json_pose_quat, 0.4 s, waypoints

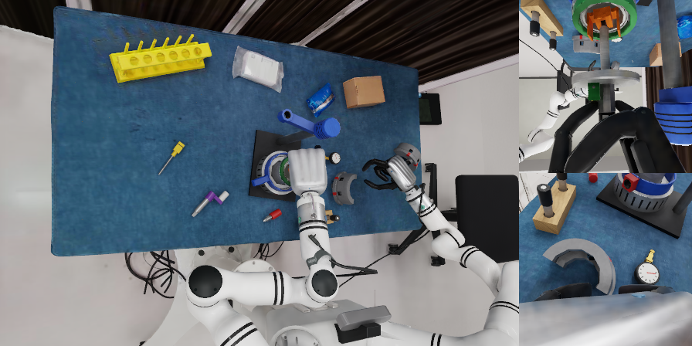R 404 -265 75, -13 75 -65, 93 31 17, 27, tips -11 97 118, -29 119 145, -26 72 85, -38 80 64, -56 81 57. L 409 12 223, 6 -86 -51, 100 6 2, 19, tips 21 98 108, 48 121 136, 41 79 83, 54 82 67, 68 86 54. Camera 345 507 967, 6 -42 -91, -1 -91 42
{"right": {"position": [0.404, -0.265, 0.075], "rotation": [0.286, -0.502, -0.758, -0.303], "gripper": 0.027, "thumb": [-0.011, 0.097, 0.118], "index": [-0.029, 0.119, 0.145], "middle": [-0.026, 0.072, 0.085], "ring": [-0.038, 0.080, 0.064], "little": [-0.056, 0.081, 0.057]}, "left": {"position": [0.409, 0.012, 0.223], "rotation": [0.367, 0.600, 0.628, -0.334], "gripper": 0.019, "thumb": [0.021, 0.098, 0.108], "index": [0.048, 0.121, 0.136], "middle": [0.041, 0.079, 0.083], "ring": [0.054, 0.082, 0.067], "little": [0.068, 0.086, 0.054]}}

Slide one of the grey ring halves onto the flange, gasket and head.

{"right": {"rotation": [0.286, -0.502, -0.758, -0.304], "gripper": 0.033, "thumb": [-0.010, 0.098, 0.118]}, "left": {"position": [0.409, 0.015, 0.179], "rotation": [0.362, 0.603, 0.629, -0.330], "gripper": 0.000, "index": [0.048, 0.121, 0.135]}}
